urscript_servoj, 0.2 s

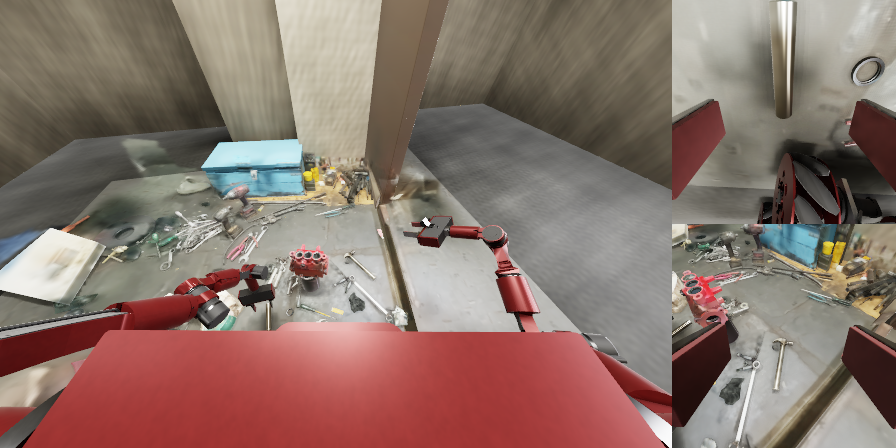R joints 125 -63 -97 -68 74 69 -56, 632 -322 539, 53 65 -55, 75 -65 -5, 71. L joints -117 -92 127 -12 -32 51 -24, 422 407 137, -24 -4 -97, 25 -97 -2, 80. Torso joints 296. Base. Camera 94 1 1191, 66 1 -75, 1 -100 -1
servoj([2.1809, -1.1026, -1.7005, -1.1810, 1.2876, 1.1985, -0.9739]) # right
rq_move(59) # right
servoj([-2.0482, -1.6029, 2.2154, -0.2018, -0.5581, 0.8883, -0.4168]) # left
rq_move(33) # left
set_torso([0.296])
set_base([0.000, 0.000, 0.0000])

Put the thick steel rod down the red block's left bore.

servoj([2.2296, -1.1003, -1.7079, -1.1419, 1.3473, 1.2704, -1.0428]) # right
rq_move(66) # right
servoj([-2.0700, -1.5933, 2.2676, -0.2032, -0.6294, 0.9351, -0.4062]) # left
rq_move(41) # left
set_torso([0.276])
set_base([0.000, 0.000, 0.0006])
